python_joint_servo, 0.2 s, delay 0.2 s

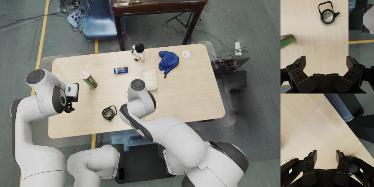R joints 9 -16 32 -149 22 134 108, 307 41 198, -7 11 -99, -78 61 12, 42. L joints 7 -40 12 -146 8 105 60, 315 373 349, -2 -1 -100, -100 1 2, 85. Camera 77 11 1175, 31 -2 -95, -5 -100 0
right.servo_j([0.156, -0.281, 0.561, -2.597, 0.382, 2.331, 1.880])
right.gripper.move(0.042)
left.servo_j([0.123, -0.701, 0.201, -2.543, 0.131, 1.826, 1.039])
left.gripper.move(0.085)

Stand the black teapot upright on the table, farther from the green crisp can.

right.servo_j([0.159, -0.103, 0.654, -2.512, 0.374, 2.438, 2.140])
left.servo_j([0.135, -0.679, 0.218, -2.515, 0.156, 1.798, 1.065])
